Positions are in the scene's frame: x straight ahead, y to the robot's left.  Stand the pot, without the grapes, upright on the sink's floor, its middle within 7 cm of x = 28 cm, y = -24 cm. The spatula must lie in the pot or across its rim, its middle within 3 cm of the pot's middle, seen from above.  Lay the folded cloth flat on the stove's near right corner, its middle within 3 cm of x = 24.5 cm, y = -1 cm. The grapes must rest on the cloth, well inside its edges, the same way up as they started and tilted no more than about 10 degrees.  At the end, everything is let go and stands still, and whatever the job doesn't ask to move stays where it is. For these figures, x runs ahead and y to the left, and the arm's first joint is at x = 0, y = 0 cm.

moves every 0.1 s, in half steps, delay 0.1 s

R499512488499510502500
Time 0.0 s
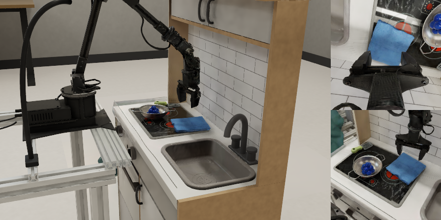C520 R516598524508599507445499583056

R501524478498520504500
R501530474496528505500
R496536470494530508500
R494530473496524509500
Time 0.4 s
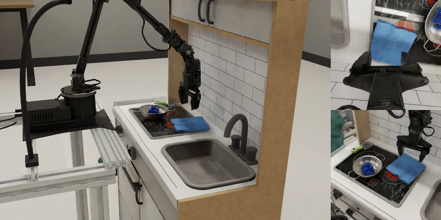C520 R516601522509600505456500590056

R496526474497520507493
R498522475498520505493
R497522477498518505500
R497520477498518505500
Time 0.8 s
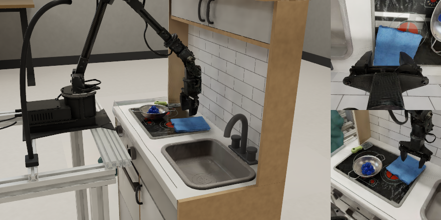C520 R516604520507600503465500594050

R496518480498514505500
R498516479498516505500
R498516479498518505500
R500516480498516505500
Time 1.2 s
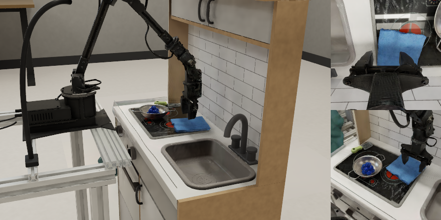C520 R516606519505600501471500596050

R501512483498510504500
R499508487499506502500
R500506489
R502504490
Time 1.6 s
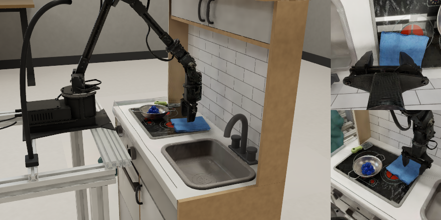C520 R515608518503600500474500597050

R502504490
R502504490
R500504491
R501502494
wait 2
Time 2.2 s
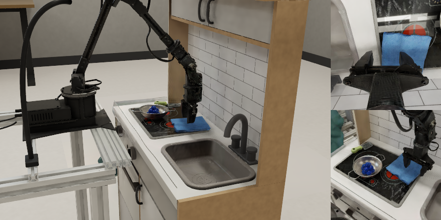C520 R515608516503600500476500597050

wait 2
R498516499
R498532499
R496536500
R494534499
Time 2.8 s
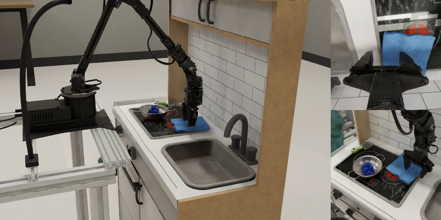C520 R516612516504600500476501597050

R495524498
R494516499
R496506500499500502494
R496504500499500502494
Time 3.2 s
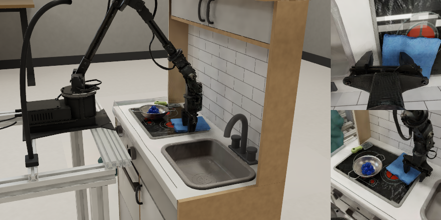C520 R516615516504600500477501597047

R497502501501500503488
R497502501501500503488
R497502501500498500488
R496504500499498502488
